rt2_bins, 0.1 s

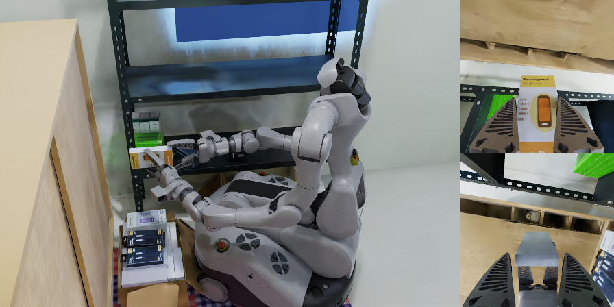R 598 56 594, 78 63 -3, 8 -14 -99, 119. L 667 110 589, 88 -45 14, -8 15 99, 92. Camera -219 1467 1710, 30 -77 -56, -93 -37 0

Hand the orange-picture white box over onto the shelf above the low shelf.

0 128 128 128 128 129 128 91 128 128 128 128 128 128 123
